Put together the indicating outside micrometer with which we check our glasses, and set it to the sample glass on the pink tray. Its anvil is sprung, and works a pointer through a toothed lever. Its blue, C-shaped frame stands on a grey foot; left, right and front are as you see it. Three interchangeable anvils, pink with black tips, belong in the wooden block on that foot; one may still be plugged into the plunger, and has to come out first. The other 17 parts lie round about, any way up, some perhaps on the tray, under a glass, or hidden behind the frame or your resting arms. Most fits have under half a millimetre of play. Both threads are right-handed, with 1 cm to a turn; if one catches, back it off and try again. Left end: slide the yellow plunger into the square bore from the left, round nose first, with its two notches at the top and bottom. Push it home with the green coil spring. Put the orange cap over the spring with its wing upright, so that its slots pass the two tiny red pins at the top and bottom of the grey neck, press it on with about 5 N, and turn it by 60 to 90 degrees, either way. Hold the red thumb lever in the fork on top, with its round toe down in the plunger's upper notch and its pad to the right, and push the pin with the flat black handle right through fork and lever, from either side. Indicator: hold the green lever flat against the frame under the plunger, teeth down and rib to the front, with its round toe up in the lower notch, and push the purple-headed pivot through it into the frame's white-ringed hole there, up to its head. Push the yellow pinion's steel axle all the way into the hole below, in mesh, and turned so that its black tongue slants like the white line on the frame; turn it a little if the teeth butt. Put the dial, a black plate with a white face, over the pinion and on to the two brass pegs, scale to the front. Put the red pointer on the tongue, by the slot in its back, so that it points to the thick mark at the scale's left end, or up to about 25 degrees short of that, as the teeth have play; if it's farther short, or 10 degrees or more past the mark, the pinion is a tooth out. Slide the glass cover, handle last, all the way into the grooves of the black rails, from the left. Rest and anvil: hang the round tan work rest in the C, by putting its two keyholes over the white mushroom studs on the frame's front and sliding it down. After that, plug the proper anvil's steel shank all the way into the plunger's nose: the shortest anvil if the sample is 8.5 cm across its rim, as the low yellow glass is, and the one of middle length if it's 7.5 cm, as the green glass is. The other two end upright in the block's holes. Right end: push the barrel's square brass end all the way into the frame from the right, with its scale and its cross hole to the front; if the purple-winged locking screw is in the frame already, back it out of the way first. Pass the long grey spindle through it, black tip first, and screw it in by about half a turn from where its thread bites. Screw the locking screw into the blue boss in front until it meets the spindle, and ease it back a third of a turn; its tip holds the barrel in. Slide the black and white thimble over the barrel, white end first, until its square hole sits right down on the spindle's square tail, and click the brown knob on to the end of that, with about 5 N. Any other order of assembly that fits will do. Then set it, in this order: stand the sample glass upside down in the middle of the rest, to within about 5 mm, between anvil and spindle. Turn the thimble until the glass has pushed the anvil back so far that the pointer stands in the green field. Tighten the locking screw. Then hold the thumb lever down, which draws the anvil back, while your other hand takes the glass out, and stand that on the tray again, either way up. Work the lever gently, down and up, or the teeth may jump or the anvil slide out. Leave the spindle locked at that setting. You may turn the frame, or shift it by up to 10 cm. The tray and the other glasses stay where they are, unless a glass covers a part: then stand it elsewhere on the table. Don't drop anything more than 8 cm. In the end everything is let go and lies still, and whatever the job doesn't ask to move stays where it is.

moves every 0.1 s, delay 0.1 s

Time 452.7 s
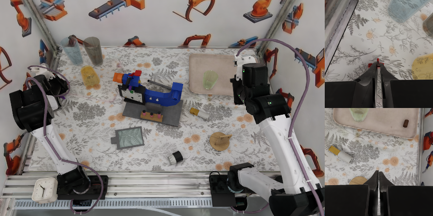C560 R579673367512564576597477505000 L385729418490536593591465523004

R466471517516498497500
R474474515515500498500
R475475515515500499500
R471475514516500499500
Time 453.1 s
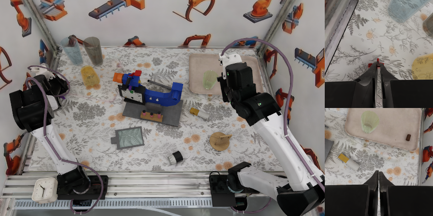C560 R568669369509556583595472509000 L385729418490536593591465523004

R462476514517497498500
R469480513514498499500
R470483513514499499500
R468485512514499499500
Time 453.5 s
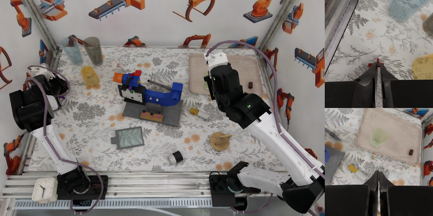C560 R556664372503545589594469513000 L385729418490536593591465523004

R460487510515496498500
R469491509512497498500
R471496503511499498500
R468499498511499499500
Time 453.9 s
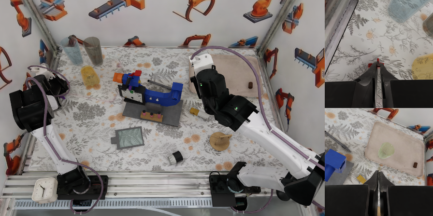C560 R544662373497535593593467515000 L385729418490536593591465523004

R461503493511498499500
R473503496509500499500
R475502495509500501500
R473502491509500502500
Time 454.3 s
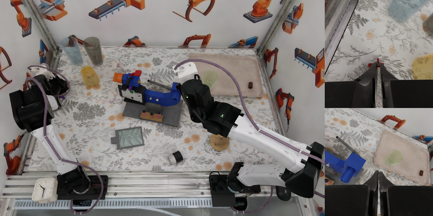C560 R533664371492528596592465518000 L385729418490536593591465523004

R465505486510498503500
R471506489508499502500
R472509493507500502500
R470509494507500503500
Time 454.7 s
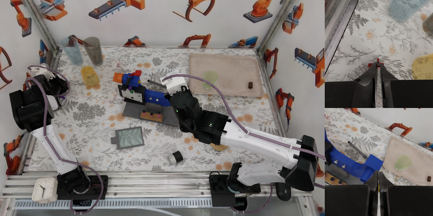C560 R522666366486522597591465521000 L385729418490536593591465523004

R463513492507498502500
R470512493506498501500
R472513497506499502500
R471514501506500503500
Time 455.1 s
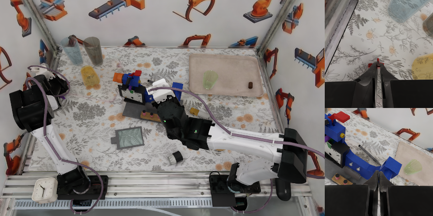C560 R510671364482517597591466523000 L385729418490536593591465523004

R465520501505499502500
R472518500504499501500
R474518503504499501500
R474518506504500501500
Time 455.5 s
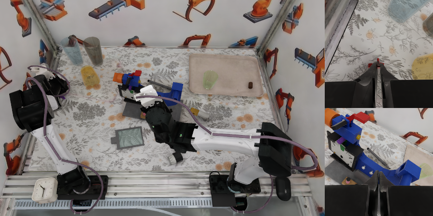C560 R501677364479514597591466524000 L385729418490536593591465523004

R469524509503500501500
R473520507
R474516509503499502500
R473512512504499505500
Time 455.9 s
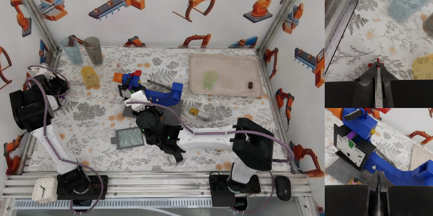C560 R493688367479515597589462525000 L385729418490536593591465523004

R471518515504499505500
R477515512503499504500
R479518513503499503500
R480519516503499504500
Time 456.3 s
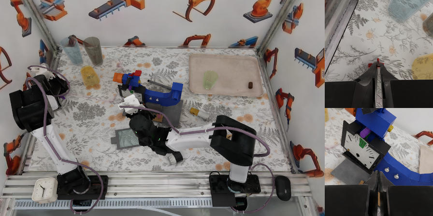C560 R487696369479513597589462525000 L385729418490536593591465523004

R479525519503499504500
R483524516502499503500
R486519514502498503500
R487513512503498504500
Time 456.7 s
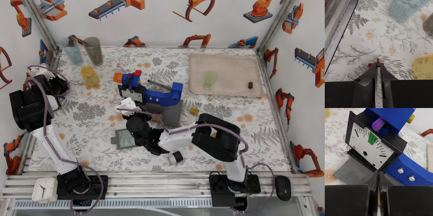C560 R483706372479513597589462525000 L385729418490536593591465523004

R488512512503498504500
R490513511502499503500
R492511510502499502500
R492507509502499502500
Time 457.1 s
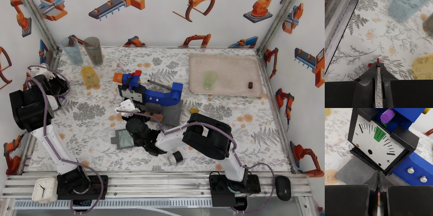C560 R481711374479512597590463524000 L385729418490536593591465523004

R493506509502499502500
R493506509
R494508509
R494508508
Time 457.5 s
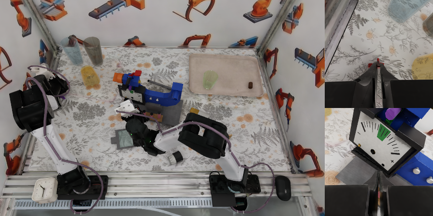C560 R480714375478511597590464524000 L385729418490536593591465523004

R495507507
R495504506
R496501506
R496500506
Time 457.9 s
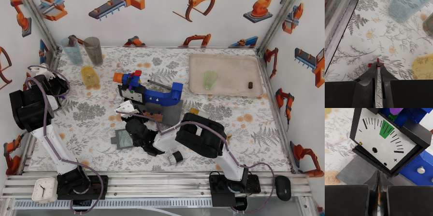C560 R479716376478511597590464524000 L385729418490536593591465523004

R496501506
R497501506
R498501505
R499501502
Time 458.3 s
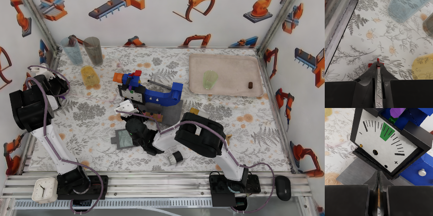C560 R479716377478510597590465524000 L385729418490536593591465523004

R498500500
hold
hold
hold
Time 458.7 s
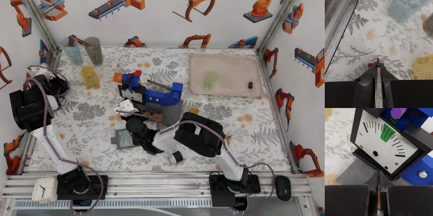C560 R478716378478510597590465524000 L385729418490536593591465523004

hold
R499501503500499499500
R499501505500498499500
R501500511
R503499515
R503499514
R502499511
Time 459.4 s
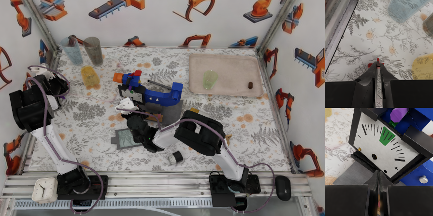C560 R479715381477510597590464525000 L385729418490536593591465523004

R501500507
R501500506500500500500
R502499506
R502499506
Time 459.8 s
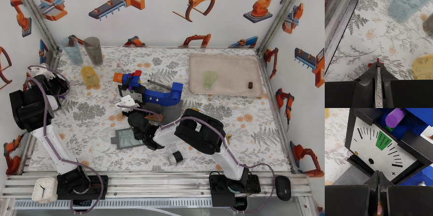C560 R479715383476510597590464526000 L385729418490536593591465523004

R502499506
R502499507
R503499508
R503500507
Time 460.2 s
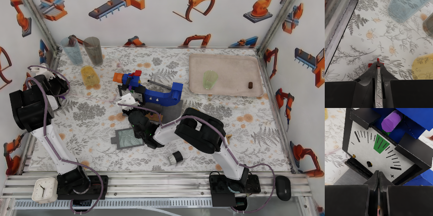C560 R479715385476509597590465525000 L385729418490536593591465523004

R503501504
R502501502
hold
hold
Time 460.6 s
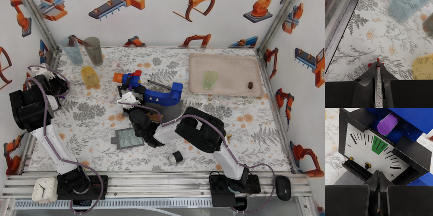C560 R480715386476509597590465526000 L385729418490536593591465523004

hold
R501501501
R501501501
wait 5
R502501494500503500500 L501498498498500499496
R503501488500504501500 L503496496496500498496
R497495476501497502500 L510483492497502497496
R494489466501490503500 L517471488497504497496
R493489466501490503500 L516471490499504497496
R495475466503486506500 L522462490503505499496
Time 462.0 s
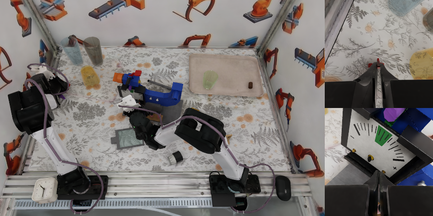C560 R480718382474512596588462528000 L388729415492543590589463526004

R497461470504484509500 L526452492508507500496
R501457468504481509500 L531443490510508500496
R501456467504480510500 L533438490513509501496
R501458466504479509500 L533439488514509500496
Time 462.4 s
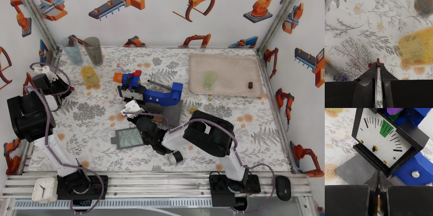C560 R482713375462511592584463540000 L395725408497549587589462525004

R503463466504479508500 L535445485513509500496
R501469473503483507500 L527454492512508500496
R502470473503483507500 L527456490512508499496
R504471473502483506500 L529457487513509499496
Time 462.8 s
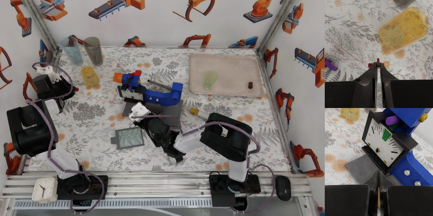C560 R484706368447509584577466553000 L404718401503548588590460518004

R508471469502481506500 L534457480513509499496
R507473475502484505500 L529457487514509499496
R509477476502484504500 L529459488514508499496
R510481475501484502500 L531464485513508498496
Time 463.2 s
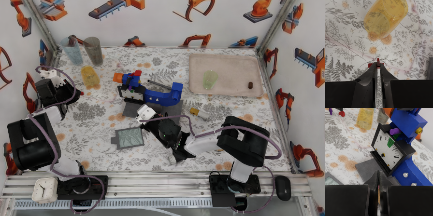C560 R486698361433505574569468565000 L413713393510546588590458512004

R513483471500482502500 L537467479512509498496
R510483474500485502500 L531467486513508498496
R511484481501490503500 L533468490513507497496
R512487487501494503500 L536471491513507497496
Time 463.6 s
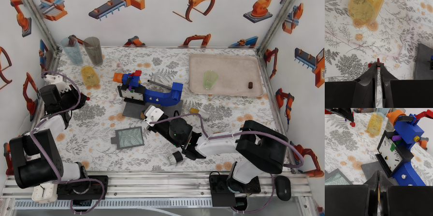C560 R489693357425503566562469572000 L422712385516546587590458506004

R516488491501498504500 L542473488512508496496
R515488493501499504500 L532471493512505497496
R510490493501499503500 L531472500512503497496
R507494493 L534475505512503496496
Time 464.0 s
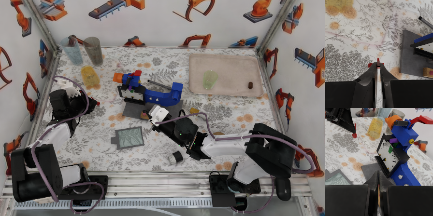C560 R491690356423501564561470573000 L434712379525545586590456497004

R506498493 L541478507512503496496
R505497493 L530474510513501496496
R505496493 L529470517515499495496
R505496493 L531469522517499494496
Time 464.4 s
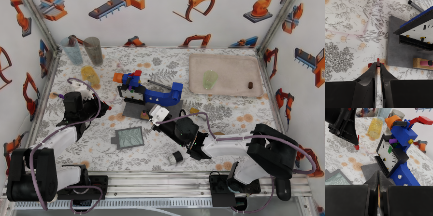C560 R492690356423501564561470573000 L447715376532549581589455492004

R504496494 L539471522516500494496
R502498495 L532471522516499493496
R500499497 L526468522517497492496
R499499498 L523465522518497491496
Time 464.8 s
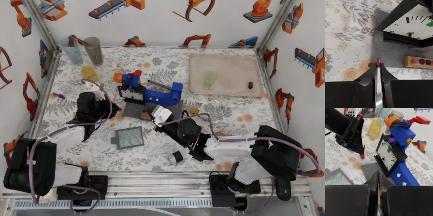C560 R493689355423500564561470573000 L458718376536550579589455488004

R499498499 L523465520517497491496
R499498499 L522465518517498491496
R499498499 L518465518516497491496
R500498500 L516465518516497491496
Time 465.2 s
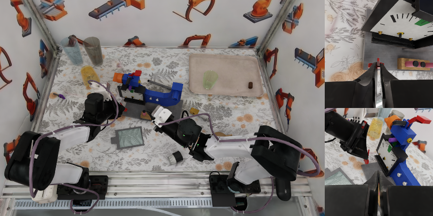C560 R493689355423501564561470574000 L464719376537548579588456486004

R500498500 L514465518515497491496
R500498500 L514465518515498490496
R500498500 L514464518515498490496
R500498500 L515463518515498490496
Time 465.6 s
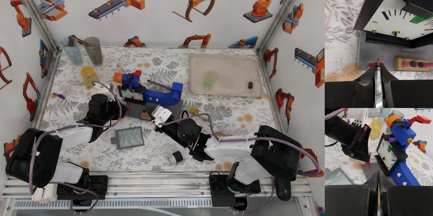C560 R493689355423501564561470574000 L467720376537548579588456486004

R500498500 L515462518516498490496
R500498500 L512461519516498490496
L509461520516497490496
L507461519515497490496
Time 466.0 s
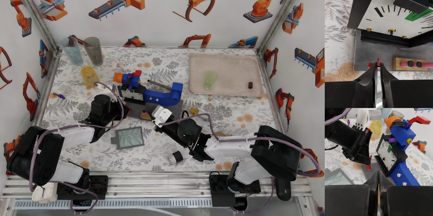C560 R493689355423500564561470573000 L469720376537548579588456485004

L508461519515498490496
L508462518515498490496
L508463518515499490496
L507466516514499492496
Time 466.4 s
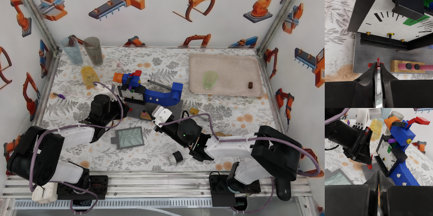C560 R493689355423500564561470573000 L469718377537545581588454485004

L506471513512500494496
L504476510510500495496
L503481508508500497496
L502485505506500498496
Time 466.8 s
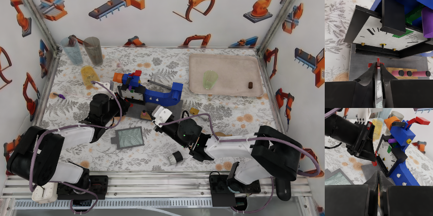C560 R493689355423500564561470573000 L470714379538538584586451483004

L501490503504500499496
L501494502
L501498501
hold
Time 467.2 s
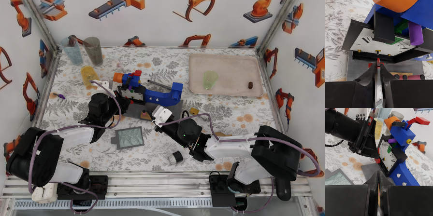C560 R493689355423500564561470573000 L470711381539533586585450481004

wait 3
L500499502
L500498504501500500496
L500499505
L499503506
L498504508
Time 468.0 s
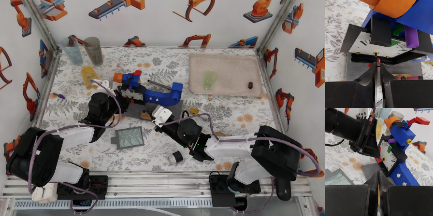C560 R493689355423500564561470573000 L471709381539532586584450480004

L498506511499499501496
L498507508
L499507505
L498507503
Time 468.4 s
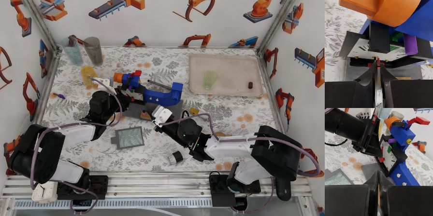C560 R493689355423500564561470573000 L472709383539531586584450480004

L497507503
L497507503
L498507503
L498506502
L498503502
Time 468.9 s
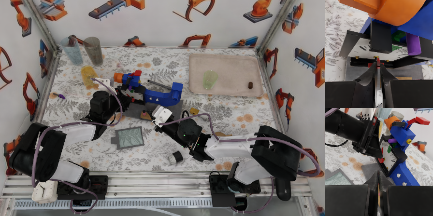C560 R493689355423500564561470573000 L472710383539532586584450480004

L498500501
hold
hold
hold
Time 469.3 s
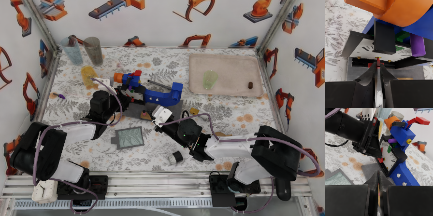C560 R493689355423500564561470573000 L471711384539533586585450481004

hold
L500498501501500499496
L500497502502500498496
L500499502
L500502500500500499496
L501504500
L501503501
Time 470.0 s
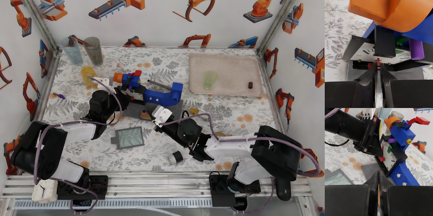C560 R493689355423500564561470573000 L471710385538531587584450481004

L501502503
L501498506500500499496
L501496507501500499496
L501494509502499499496
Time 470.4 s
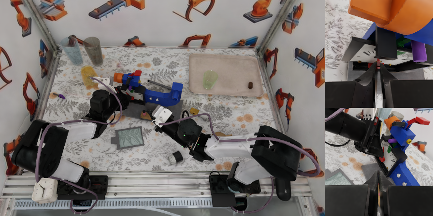C560 R493689355423500564561470573000 L471710386538531587584450481004

L500495507
L500495505
L500494505
L500494505
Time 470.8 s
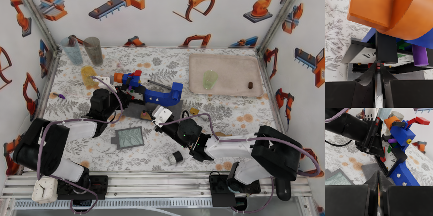C560 R493689355423500564561470573000 L471710386539532587584450481004

L499494505
L499494505
L500494504
L500494504
L500494504
L500494504
L500494504
L500494504
L500494504
L500497502501500499496
L500499501500500500496
L500499501500500500514
L500499501500500500511
L500499500500500500508
L499504497
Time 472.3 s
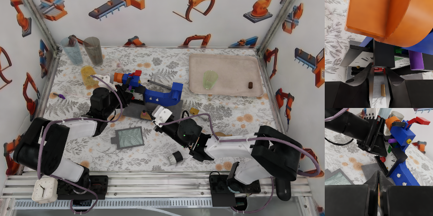C560 R493689355423500564561470573000 L472709387539530587584449480015

L499504497
L499504497
L499504497
L499504497
L499504497
L499504497
L499504497
L499504497
L499504497
L499504497
L499504497
R490511495497493497540 L498504494
R480523490493487493540 L497505491498500501500
R481522491493487493540 L497504492
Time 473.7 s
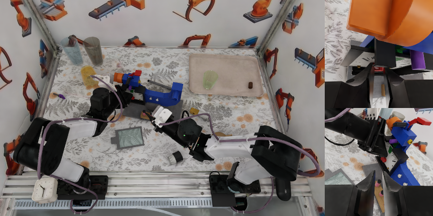C560 R492689354421500562559470575025 L471710387539531587584450480015

R477531489491485489540 L496500486498501501500
R474534488489482488540 L493499479497501501500
R471537488488481486524 L483500469493501504500
R471540489488480485506 L475505463488500508500
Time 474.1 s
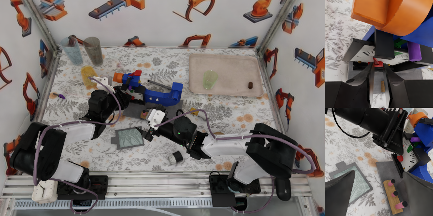C560 R486696350413510548544472585083 L470708384538529588584450480015

R477536491489484487500 L475511466486501510500
R480533492490485488500 L472512467485500511500
R482532492491486489500 L469513468483500512500
R481531493491486489500 L466504469484500512500
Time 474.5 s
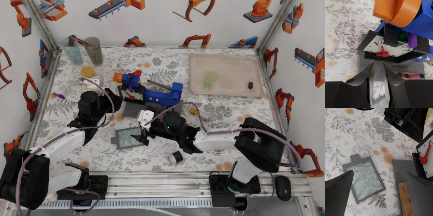C560 R479705346408525531526477594086 L459704377531536588589455487015

R485527495493488490500 L476499475487502510500
R486527495492488490500 L478493476488503510500
R485528494493488490500 L476494474487503510500
R483531494492487489500 L470490472486502510500
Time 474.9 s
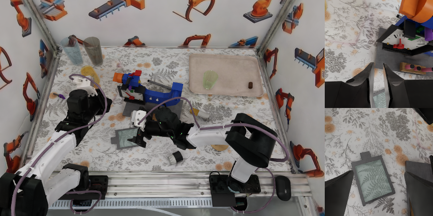C560 R475709345407531520515483597086 L450700373524543587593463493015

R487530495494488489500 L477492475488503508500
R488530495493488489500 L479493473487504508500
R488531494493487489500 L477495470486504509500
R486533494492486488500 L472490469486502510500
